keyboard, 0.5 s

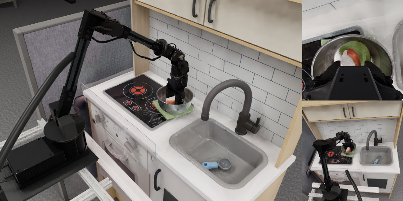R 76 554 765, -1 100 0, 43 0 -90, 44. Camera 658, 0 59 81, 100 0 0

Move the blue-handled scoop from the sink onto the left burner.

> a1 r52 s23 e1
